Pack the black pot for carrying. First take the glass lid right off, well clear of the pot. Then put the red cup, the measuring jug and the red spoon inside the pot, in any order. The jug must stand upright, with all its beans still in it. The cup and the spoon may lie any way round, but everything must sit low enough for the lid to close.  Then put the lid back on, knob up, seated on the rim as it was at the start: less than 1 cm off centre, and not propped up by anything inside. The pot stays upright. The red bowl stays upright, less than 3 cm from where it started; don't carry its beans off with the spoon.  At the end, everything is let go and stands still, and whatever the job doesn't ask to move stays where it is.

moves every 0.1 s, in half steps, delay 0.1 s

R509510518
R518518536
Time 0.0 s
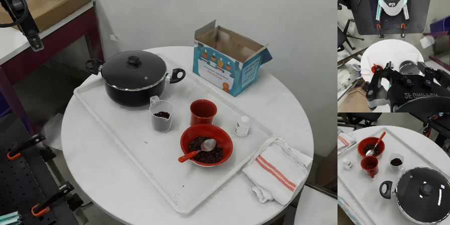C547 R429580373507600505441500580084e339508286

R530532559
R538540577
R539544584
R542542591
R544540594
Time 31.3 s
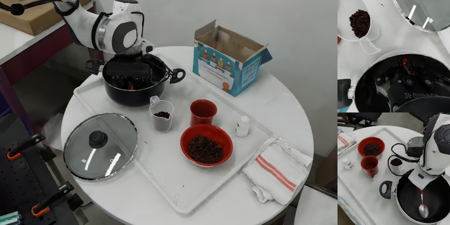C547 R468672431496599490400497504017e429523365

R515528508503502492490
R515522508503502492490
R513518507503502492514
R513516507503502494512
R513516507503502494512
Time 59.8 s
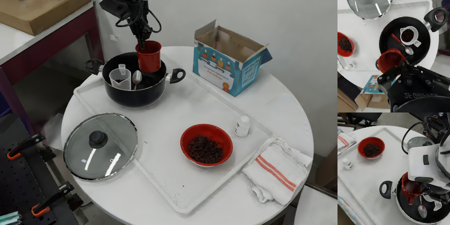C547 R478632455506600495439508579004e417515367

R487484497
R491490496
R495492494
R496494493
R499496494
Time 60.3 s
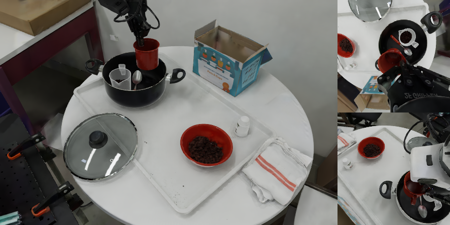C547 R477631455504600493439508579004e417514367

R497498495
R497500495
R495502496
R495502496
R498502496
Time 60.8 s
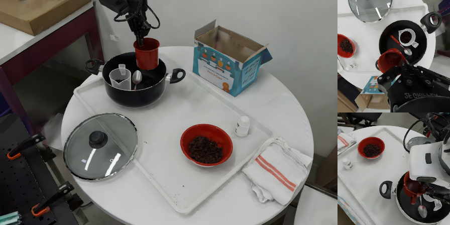C547 R477630455504600494439508579004e417514366

hold
hold
hold
hold
hold
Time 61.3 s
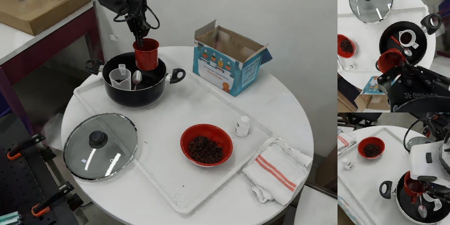C547 R476630454504600493439508578004e417514366

hold
R502522504
R502542504
R504572507
R506596511
R509588513
R514592513
R516592514
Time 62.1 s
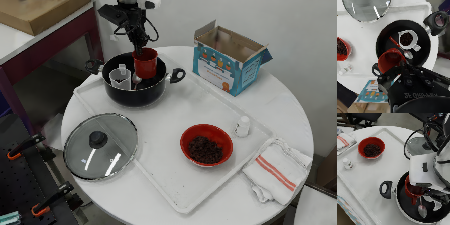C547 R475641454502600494438506578004e419517368

R519590515
R520590517
R521582519499502494496
R522572520501502493496
R524560519501502493496
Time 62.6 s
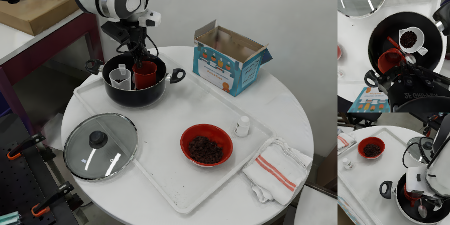C547 R474656454501600495438505578004e422524372

R524552519498502492496
R523542518498502492496
R521536519498502492496
R521528519498500492496
R520522517498500492496
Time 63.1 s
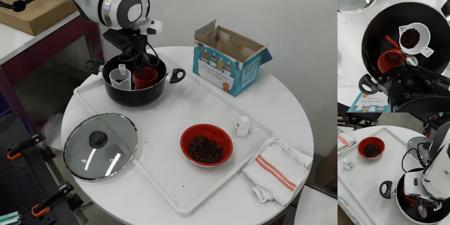C547 R475661454500600495438504578004e424527374

R520518517498500492520
R519516515498500492520
R519516515498500492519
R518518513498500492509
R515518512498502492500
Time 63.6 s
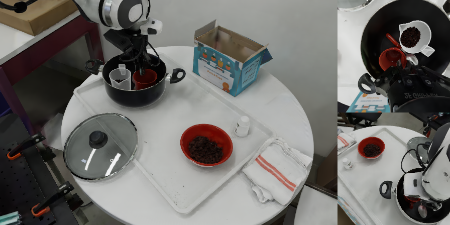C547 R476661455502600495438505578024e424529375

R509516509497502495500
R504510507
R502502504
hold
R503494496
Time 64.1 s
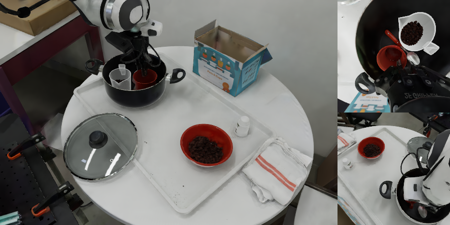C547 R477664457504600494438507578024e424531377

R500496496
R496474493
R494452492
R493410490
R489374488
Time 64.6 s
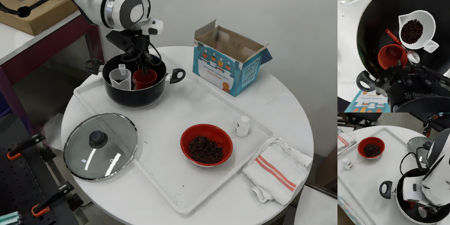C547 R479661457505600495439507579024e423528375

R476350467
R463342445498500505500
R447390415500500509512
R435438392499498512512
R430480377500498513510
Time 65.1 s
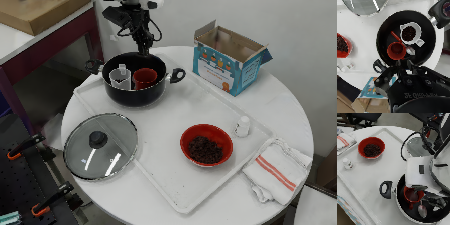C547 R478638453507600494440509580036e418517368

R440498396502496512500
R442506404504496512508
R442506406506494511508
R440506401506494511507
R447502415506494508500
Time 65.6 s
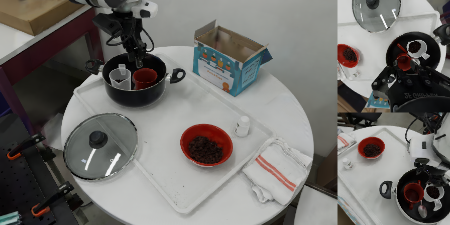C547 R473640437504600492440509580045e415509361

R446500413506496508509
R446500409506496508509
R441502400506496508507
R449498414506496508500
R450498411506496508509
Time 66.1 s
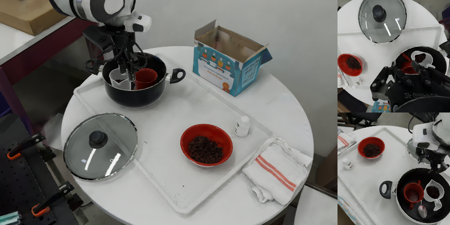C547 R467643423501600492440507580054e412503354

R449500409508496507509
R447502401508496507507
R452500415507496505500
R452500412505496506508
R451500410505496504508
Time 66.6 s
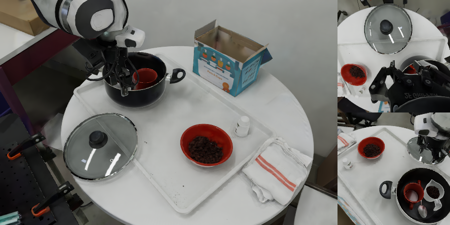C547 R461646408498600493440505580062e409499348

R451502401507496505508
R457500416506496503500
R458500409506496503508
R459500411506496503508
R459500411506496503507
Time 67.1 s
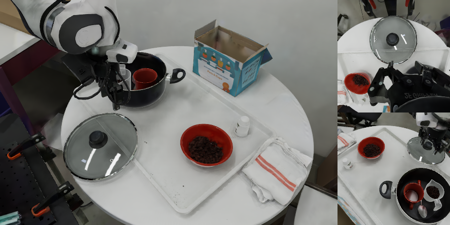C547 R456649394496600493440503580079e406496342

R461498416506496503500
R468494438505496502500
R472494447505496502506
R474494455504496500506
R477494456
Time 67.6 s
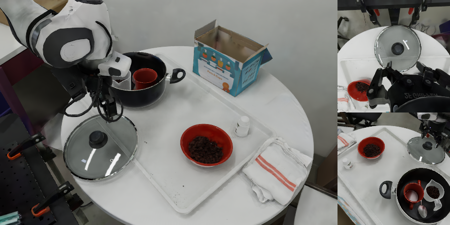C547 R452650385494600494439501579082e404494339

R478494457
R482494460
R483494462
R483494464505498502500
R483494464
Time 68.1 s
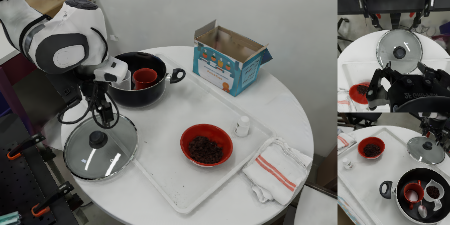C547 R450651380494600494439501580085e403494337

R483492468
R486492473
R487490480
R488490481
R489490483
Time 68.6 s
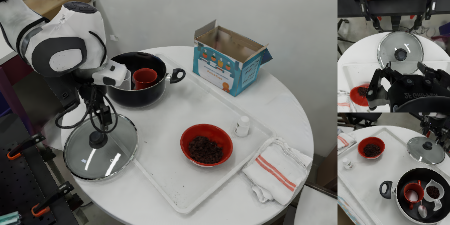C547 R450651378493600494440500580085e403493336

R489492483
R490492485
R493494490
R494496497
R496498502
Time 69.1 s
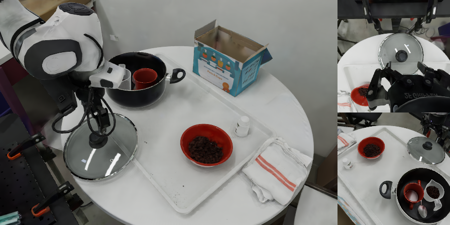C547 R449650376493600496439499579085e401493335

R498500505
R500502504
R502504504
R503504501
R503504501
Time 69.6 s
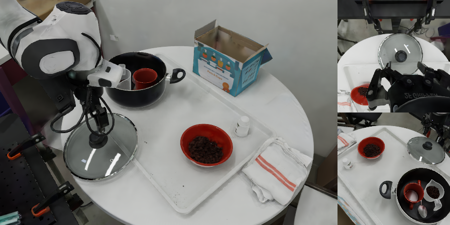C547 R448650376494600496439499579085e401493335

R503504501
R502504504
R502504504
R502504504
R501520502
R498538501
R495554498
R494566497
R495564494
R497560495
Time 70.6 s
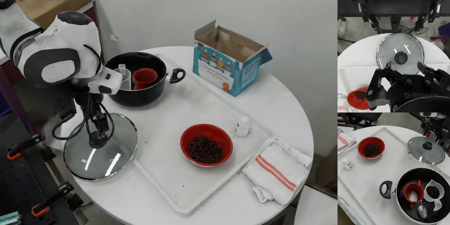C547 R446657376493600497438498579085e406495338

R502550495
R505542497
R506530499
R506522499
R506514499
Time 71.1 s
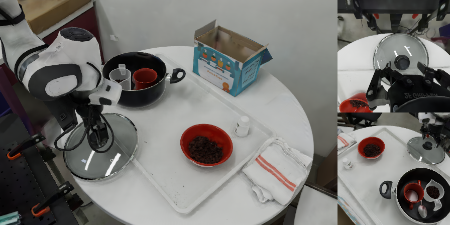C547 R446664375492600497438497579085e413499343

R506508499
R506504499
R506504499
R504502500496500497460
R503502501496500497460
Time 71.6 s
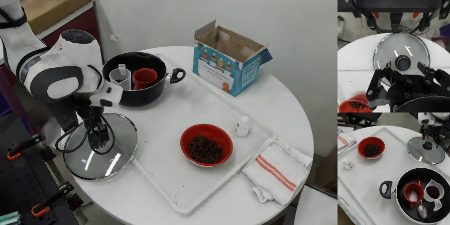C547 R446665375493600497438498579082e414500344

R501502502499500498460
R499502503500500500460
R500502500500500500460
R502500499500500500460
R502500499500500500460
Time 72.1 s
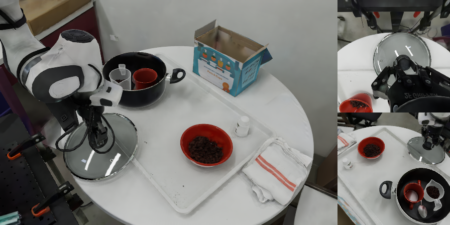C547 R446665375494600496438499579045e414500344

R502500499500500500460
R502500499500500500460
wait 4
R502478499
R502456499
R500414500
R500372500
R499332503
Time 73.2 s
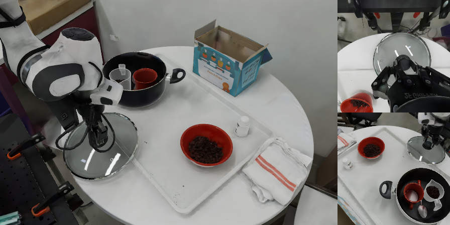C547 R447661375493600495439500579045e409497341

R496354502
R490344498
R492360524501496502490
R499368555498496505490
R508402581499496507490
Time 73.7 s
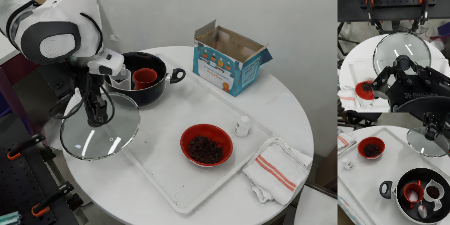C547 R449640378494600494439501580045e394490330

R513436599497498508490
R514466605496500509490
R507486584496500509490
R508496586497500511490
R513498590495500512490
